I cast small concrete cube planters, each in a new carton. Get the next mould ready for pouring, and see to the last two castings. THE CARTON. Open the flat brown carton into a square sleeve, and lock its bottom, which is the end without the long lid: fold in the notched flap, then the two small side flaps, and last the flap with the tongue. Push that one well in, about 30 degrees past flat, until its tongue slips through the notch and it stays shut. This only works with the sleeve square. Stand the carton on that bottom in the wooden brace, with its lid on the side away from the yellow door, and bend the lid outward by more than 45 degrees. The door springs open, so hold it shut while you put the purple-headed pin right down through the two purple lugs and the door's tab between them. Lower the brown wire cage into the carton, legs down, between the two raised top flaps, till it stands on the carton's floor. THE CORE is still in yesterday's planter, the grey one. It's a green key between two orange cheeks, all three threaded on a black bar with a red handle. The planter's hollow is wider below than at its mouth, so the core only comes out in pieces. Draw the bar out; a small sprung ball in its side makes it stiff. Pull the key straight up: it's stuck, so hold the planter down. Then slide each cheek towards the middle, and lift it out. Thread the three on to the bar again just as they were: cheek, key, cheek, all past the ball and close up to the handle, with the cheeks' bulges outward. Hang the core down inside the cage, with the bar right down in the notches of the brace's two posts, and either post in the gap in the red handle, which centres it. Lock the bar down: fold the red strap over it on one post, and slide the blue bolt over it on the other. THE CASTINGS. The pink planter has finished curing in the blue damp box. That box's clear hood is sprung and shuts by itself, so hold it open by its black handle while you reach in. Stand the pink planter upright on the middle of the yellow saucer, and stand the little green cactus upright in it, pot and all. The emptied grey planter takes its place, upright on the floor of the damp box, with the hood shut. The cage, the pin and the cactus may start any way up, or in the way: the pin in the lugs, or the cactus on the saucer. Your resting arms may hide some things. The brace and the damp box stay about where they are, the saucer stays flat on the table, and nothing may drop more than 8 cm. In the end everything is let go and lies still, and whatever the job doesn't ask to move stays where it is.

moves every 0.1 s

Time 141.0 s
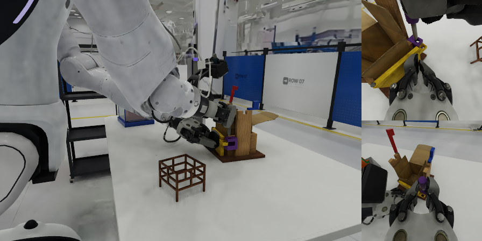C514 R534541407573537558561504421018e472466309 L528559405570537439434503425000e410508468

L509498500
L507498500
L504498501
L502498501
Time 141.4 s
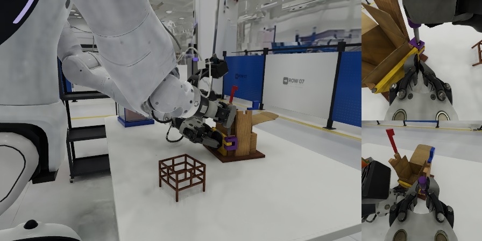C514 R534541406573537558561503421018e472466309 L530558404570537439434503425000e412507468

L501499501
L501499501
L501499501
L501499501
L501499501
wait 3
R501500498
R501500497
R501503497
R501505499
R500507500
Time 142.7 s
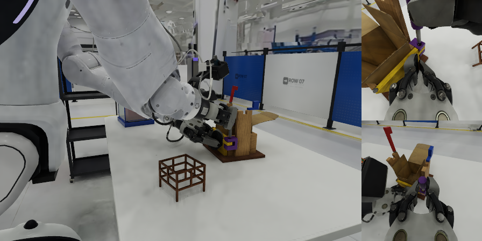C514 R534543406573537558561503421018e472466309 L530558405570537440434503425000e412507468

R499508500
R500509500
R500509500
R500508499
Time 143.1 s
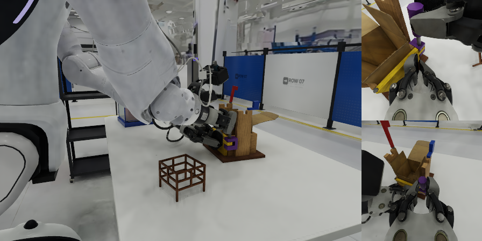C514 R534545406573537558561503421018e472468310 L530558405570537440434503425000e412507468

R500508499
R500510500
R500510500
R500508499
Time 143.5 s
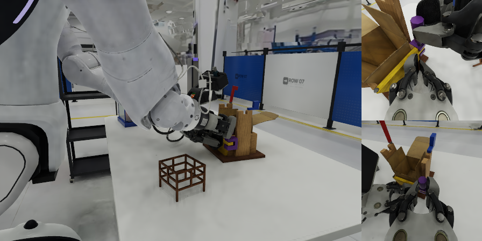C514 R534549406573537558561503421018e472470312 L530558405571537440434503425000e412507468

R500507499
R500508500
R500508500
R500508499
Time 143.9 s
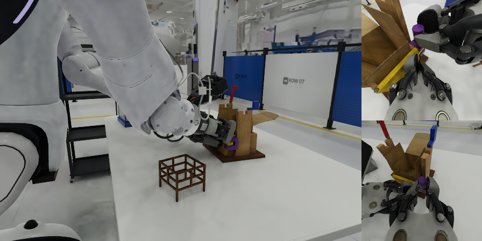C514 R534552406573537558561503421018e473471313 L530558405571537440434503425000e412507468

R500505499
R500503499
R500503499
R500503499
R500503499
R500503499
R500503499
R499503499
R499503499
R499503499
R500503499
R500503499
R499503499
R499503499500500501514
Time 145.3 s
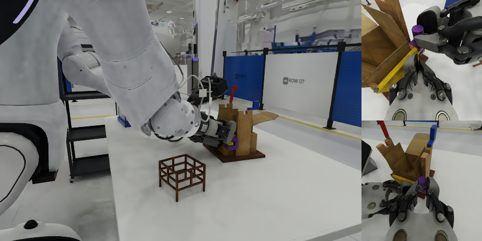C514 R534552406573536558561503421019e473471313 L530558405571537440434503425000e412507468

R499503499500500501513
R499503499500500501511
hold
hold
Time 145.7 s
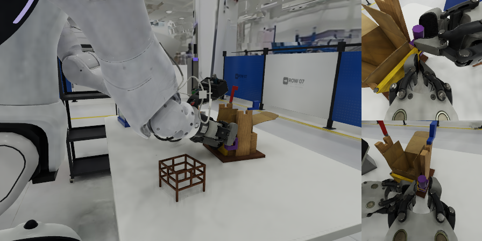C514 R534553406573537558561504421030e472471312 L530558405571537440434503425000e412508468

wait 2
R491495492 L489498503
R483491484 L479495505
R475490479496501505500 L472493509
R472490479492501510500 L471491512
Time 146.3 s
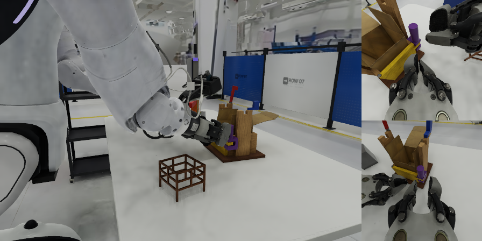C514 R527551398571544555560503420030e469466306 L523555407570537439434503425000e403511472

R468490478485501518500 L473479522500497500500
R466491476480501525500 L474470532499495500500
R465487478479501526500 L474464536499494500500
R467486478479501526500 L473466536500494501500
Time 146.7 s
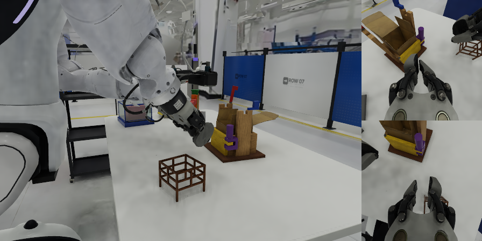C514 R510551386548580535558501418030e464455298 L513542418574537444438502421000e389514480

R467488478478502526500 L473464535499495500500
R469487477478502525500e508493506 L474464535499495500500
R469487478478501525500e514496512 L474465536500494501500
R470489477478502526500 L474463534500494500500
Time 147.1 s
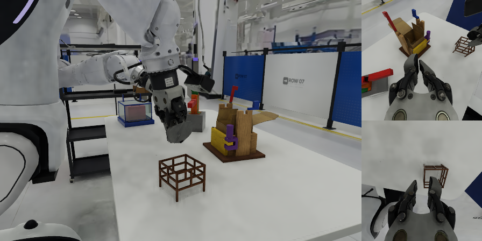C514 R493547374511599502556496417030e467452300 L503527432578537449444501417000e376514487

R486493488488501514500 L474463534500495500500
R503496498497501502500 L473464534500495500500
R503499500 L484479522500497500500
L494494508
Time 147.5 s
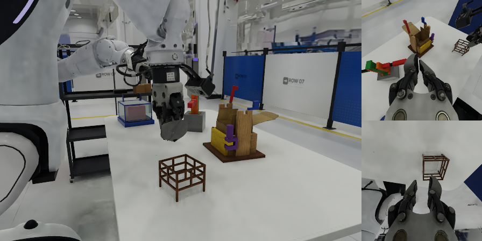C514 R492546372503600496556495417030e470451303 L495516442580537453449501414000e368512492

hold
hold
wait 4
R501510498
R502518497500499499500
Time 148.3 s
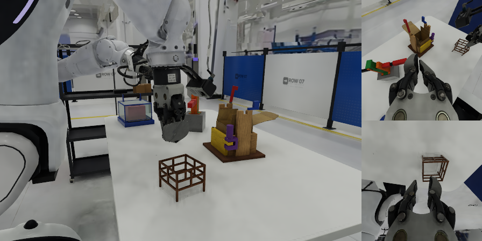C514 R493548372504600496556494417030e471451304 L495516442580537453449501414000e368511492

R500521496
R499514498
R499511499
R500511500
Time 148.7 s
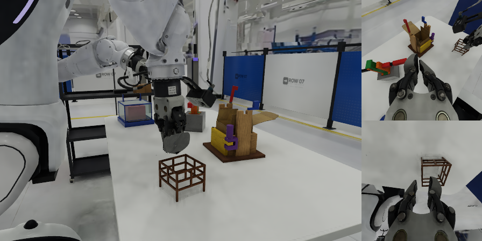C514 R493553371505600496556494417030e471453305 L495516442580537453449501414000e368511492

R499511499
R499509500
R499508500
R499508500
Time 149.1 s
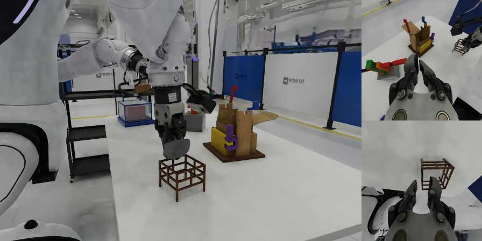C514 R493556371505600496556494417030e472454306 L495516442580537453449501414000e368511492

R499509500
R499506500
R499503500500499500470
R499501500500500500470
